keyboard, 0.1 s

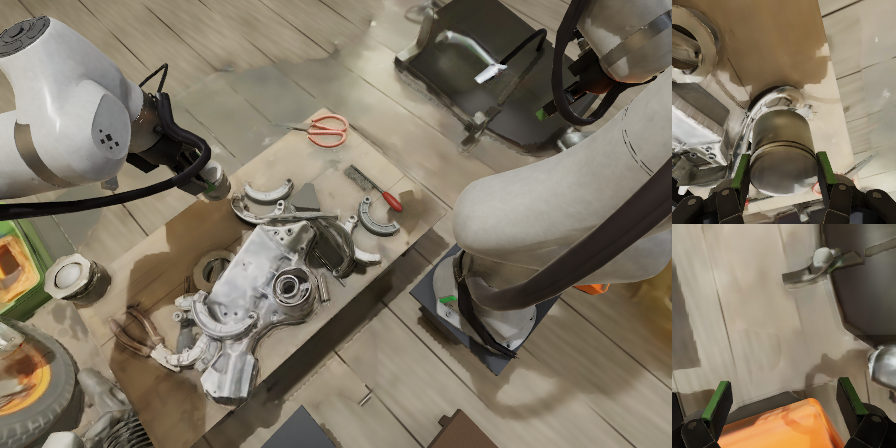R 513 644 571, -14 97 21, 82 -1 58, 91. L -263 585 352, 20 98 9, -41 0 91, 61. Camera 767, 0 92 39, 100 0 0

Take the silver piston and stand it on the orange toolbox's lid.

R> a1 w1 x1 L> x41
